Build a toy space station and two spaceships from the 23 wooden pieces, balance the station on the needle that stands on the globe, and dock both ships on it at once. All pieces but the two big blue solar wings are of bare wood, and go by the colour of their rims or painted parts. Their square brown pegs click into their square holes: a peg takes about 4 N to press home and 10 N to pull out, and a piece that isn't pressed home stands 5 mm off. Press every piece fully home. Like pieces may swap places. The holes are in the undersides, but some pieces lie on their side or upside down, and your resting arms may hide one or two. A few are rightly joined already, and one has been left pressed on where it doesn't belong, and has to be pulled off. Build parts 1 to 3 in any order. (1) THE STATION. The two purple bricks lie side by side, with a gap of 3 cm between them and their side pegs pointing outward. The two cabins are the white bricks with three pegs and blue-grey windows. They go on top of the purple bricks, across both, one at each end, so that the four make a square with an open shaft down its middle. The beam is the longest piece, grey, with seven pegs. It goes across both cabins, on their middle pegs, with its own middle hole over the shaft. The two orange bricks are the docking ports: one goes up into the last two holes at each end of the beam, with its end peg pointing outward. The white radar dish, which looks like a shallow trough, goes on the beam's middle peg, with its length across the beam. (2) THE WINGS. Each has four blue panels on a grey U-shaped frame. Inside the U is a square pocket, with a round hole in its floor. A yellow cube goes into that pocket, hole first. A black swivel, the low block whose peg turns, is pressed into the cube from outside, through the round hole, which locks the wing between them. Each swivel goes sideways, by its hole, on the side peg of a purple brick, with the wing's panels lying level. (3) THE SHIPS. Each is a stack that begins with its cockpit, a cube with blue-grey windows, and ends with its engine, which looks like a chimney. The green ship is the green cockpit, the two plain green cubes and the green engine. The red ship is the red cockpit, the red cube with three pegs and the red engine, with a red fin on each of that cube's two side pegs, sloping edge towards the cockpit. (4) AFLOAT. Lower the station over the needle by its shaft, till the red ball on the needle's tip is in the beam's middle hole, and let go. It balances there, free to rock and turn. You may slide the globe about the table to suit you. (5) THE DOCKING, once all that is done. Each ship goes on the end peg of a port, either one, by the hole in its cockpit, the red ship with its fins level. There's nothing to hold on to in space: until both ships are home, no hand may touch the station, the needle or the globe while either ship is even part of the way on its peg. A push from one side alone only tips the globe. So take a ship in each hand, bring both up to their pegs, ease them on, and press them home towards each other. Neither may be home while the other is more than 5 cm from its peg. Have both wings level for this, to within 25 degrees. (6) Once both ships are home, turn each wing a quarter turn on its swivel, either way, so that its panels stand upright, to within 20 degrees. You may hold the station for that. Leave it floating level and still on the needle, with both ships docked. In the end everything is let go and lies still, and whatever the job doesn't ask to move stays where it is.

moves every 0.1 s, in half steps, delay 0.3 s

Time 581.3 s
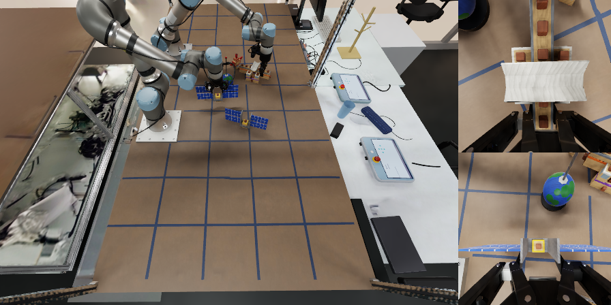C560 R480715482499597526600500506063 L559735544500600501539500592033

L500460500
L500420500
L500422500
L504430500
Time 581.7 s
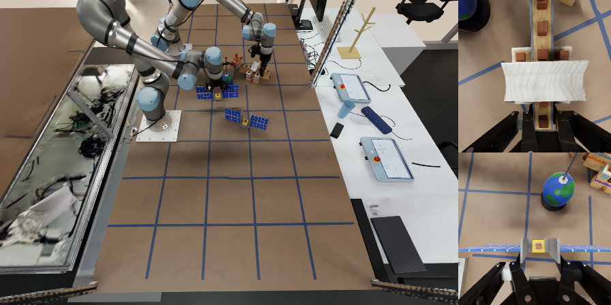C560 R480715482499597526600500506063 L559735544499600500539500592033

L503454499
L503472499
L502482501
L502488501
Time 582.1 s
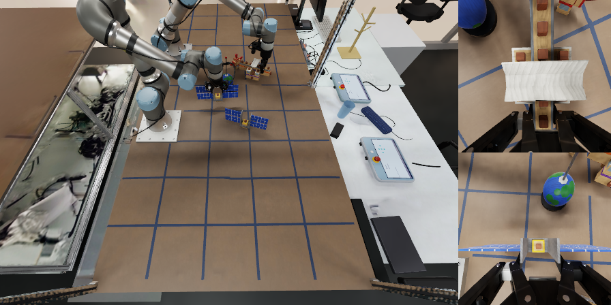C560 R480715482499597526600500506063 L558728544498600500539501592033

L502490501
L502494501
hold
hold
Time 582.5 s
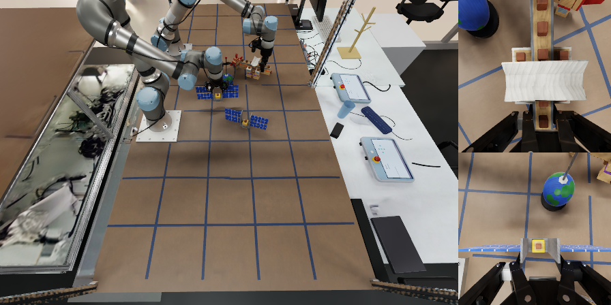C560 R480715482499597526600500506063 L558725544499600500539500592033

hold
hold
hold
hold
